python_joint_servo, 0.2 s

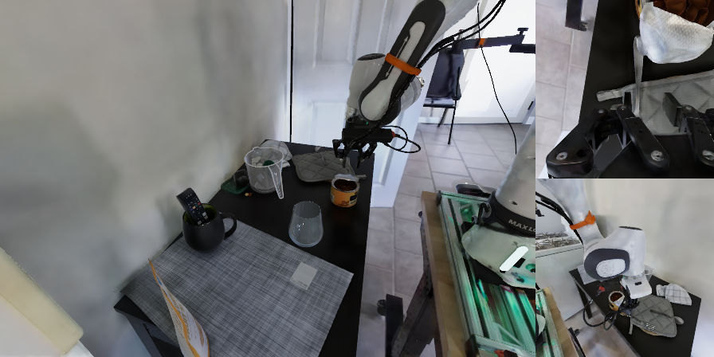R joints -22 8 -11 -153 -10 166 51, 363 -239 74, 3 -10 -99, 96 28 0, 37. Camera 315 571 530, 34 -76 -55, -92 -38 -4
arm.servo_j([-0.389, 0.141, -0.186, -2.675, -0.172, 2.900, 0.886])
arm.gripper.move(0.037)

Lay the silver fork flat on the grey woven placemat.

arm.servo_j([-0.391, 0.147, -0.185, -2.670, -0.167, 2.904, 0.882])
arm.gripper.move(0.038)
